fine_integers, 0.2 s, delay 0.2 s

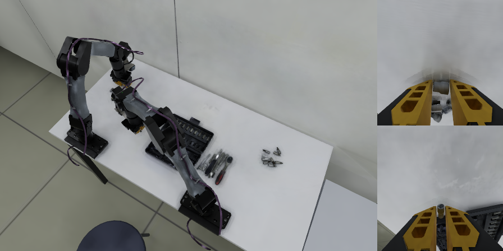R 147 117 54, 3 -1 -100, 97 -22 3, 11. L 344 368 12, 1 -1 -100, 18 -98 1, 25. Camera -239 -376 1035, 45 27 -85, 51 -86 0
14651,11689,5357,24366,19424,342,1079,34410,36779,1235,31180,2837,95,2511

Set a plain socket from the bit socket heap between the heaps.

14679,12566,518,24036,20542,667,0,34210,36383,737,31276,2910,-155,1379
